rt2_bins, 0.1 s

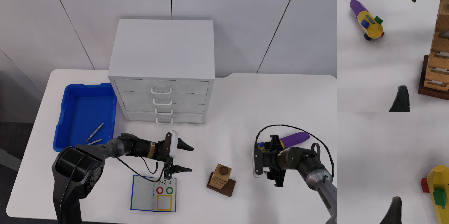R 263 -302 134, 25 9 -96, 97 1 26, 69. L 261 -29 152, -9 -91 -40, -100 10 0, 70. Camera 1 7 1014, 46 4 -89, 2 -100 -4

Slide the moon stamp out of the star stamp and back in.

0 117 143 139 142 126 119 74 128 128 128 128 128 128 75
